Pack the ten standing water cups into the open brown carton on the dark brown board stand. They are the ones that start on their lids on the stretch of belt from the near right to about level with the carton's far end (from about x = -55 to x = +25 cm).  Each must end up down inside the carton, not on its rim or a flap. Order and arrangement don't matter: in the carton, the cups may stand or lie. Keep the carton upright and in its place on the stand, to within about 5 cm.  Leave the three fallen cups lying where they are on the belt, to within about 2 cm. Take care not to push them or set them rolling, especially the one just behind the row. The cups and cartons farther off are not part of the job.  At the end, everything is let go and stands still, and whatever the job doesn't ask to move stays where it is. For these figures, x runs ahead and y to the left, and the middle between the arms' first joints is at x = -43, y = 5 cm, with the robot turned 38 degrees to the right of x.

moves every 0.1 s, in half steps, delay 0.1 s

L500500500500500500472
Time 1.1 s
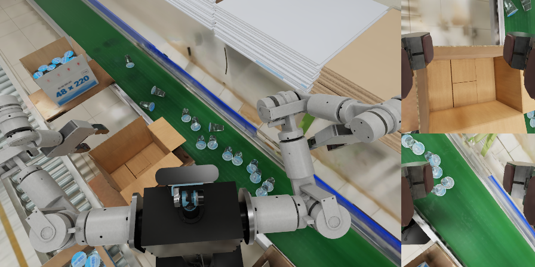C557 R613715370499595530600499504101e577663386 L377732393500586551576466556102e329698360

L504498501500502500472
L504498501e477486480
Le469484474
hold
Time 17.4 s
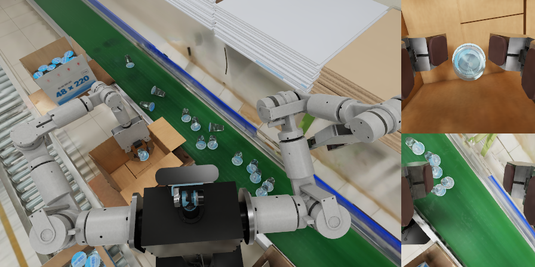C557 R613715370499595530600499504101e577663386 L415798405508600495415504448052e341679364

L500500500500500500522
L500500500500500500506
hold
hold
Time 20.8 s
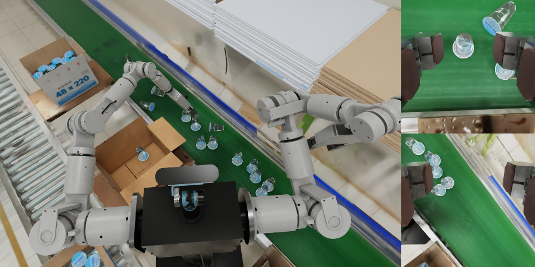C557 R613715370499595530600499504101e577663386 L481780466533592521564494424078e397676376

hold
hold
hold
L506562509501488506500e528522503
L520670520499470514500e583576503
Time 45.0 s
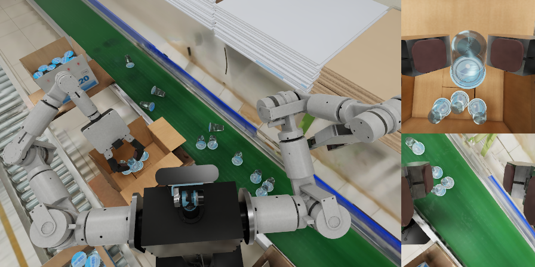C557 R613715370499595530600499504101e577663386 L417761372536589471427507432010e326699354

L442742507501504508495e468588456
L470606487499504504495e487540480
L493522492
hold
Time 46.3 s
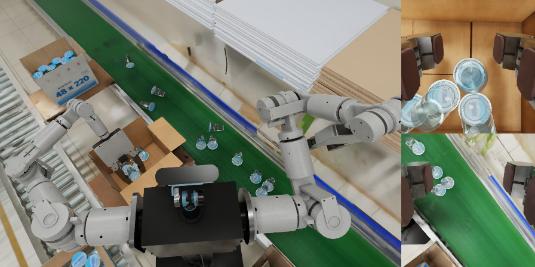C557 R613715370499595530600499504101e577663386 L409798375531591472426505433078e321713348

hold
hold
hold
hold
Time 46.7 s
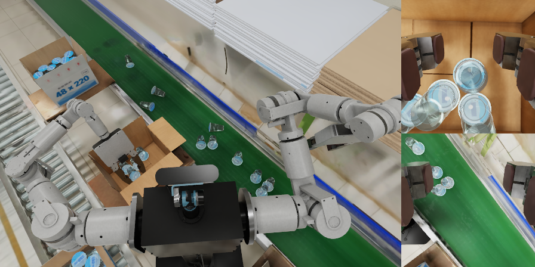C557 R613715370499595530600499504101e577663386 L409798375531591472426505433077e321712348

L520438513500494493500e501480506
L562302527502484481500e507434518
L581206516504482475500e513400522
L559254495506492479500e512412514
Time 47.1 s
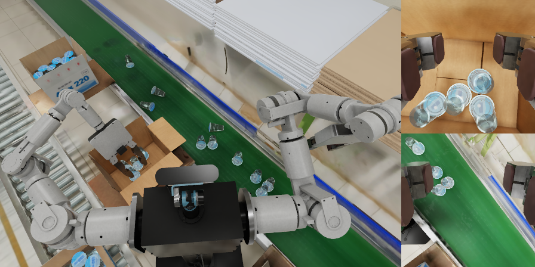C557 R613715370499595530600499504101e577663386 L417771377541587474432511427078e321706350

L522394494504498491500e505460504
L503480500
hold
hold
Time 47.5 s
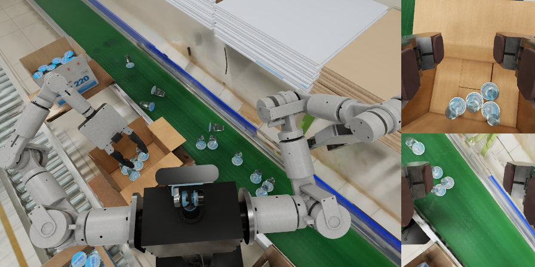C557 R613715370499595530600499504101e577663386 L423748376548585477435517426078e323696352

hold
L513500502e505498506
L553502510497498498500e523492522
L606504519494494495500e546486542
L650506523489490494500e569480557
L687514521485488494500e594476568
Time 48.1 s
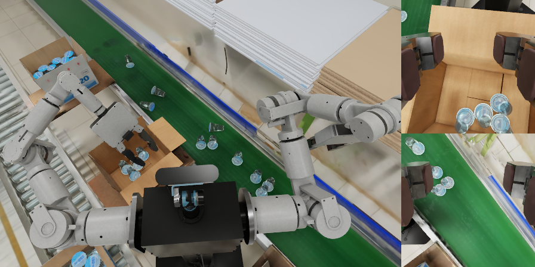C557 R613715370499595530600499504101e577663386 L439749379551583476439516423078e330694358

L711524519484484495500e614474568
L729538512484480498500e633472565
L733552503482478501500e647472558
L729566495483474502500e656474545
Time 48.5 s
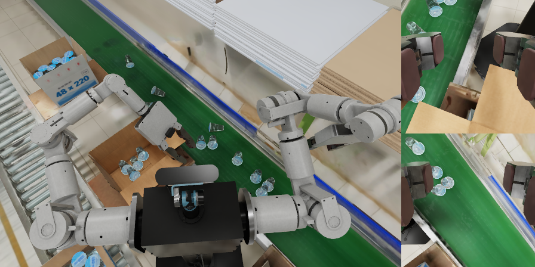C557 R613715370499595530600499504101e577663386 L492756384558577474453506412078e359688372

L716578492488472503500e654480528
L699586492491474506500e654484515
L670588490495474506500e646488502
L642580494498476503500e622494491
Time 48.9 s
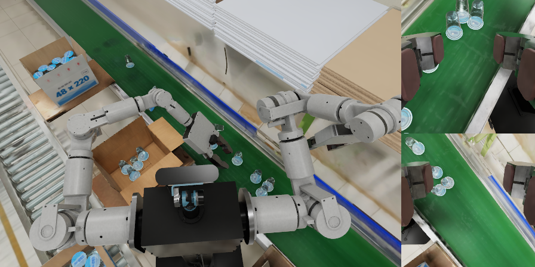C557 R613715370499595530600499504101e577663386 L532770384561577481472498404078e387685377

L614568491500482503500e604498488
L579552495500486503500e578500486
L545532494502494501500e544500491
L514514495e518500496
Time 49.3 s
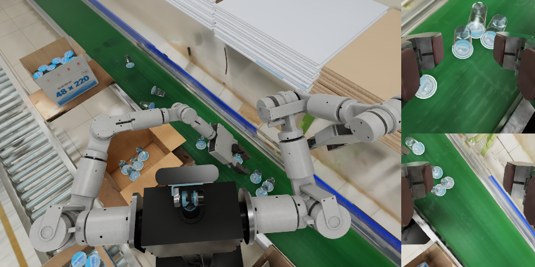C557 R613715370499595530600499504101e577663386 L554783382562578488484497401078e406684375

hold
hold
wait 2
L520530503500496500500e520516497
L562596504501488498500e559550492
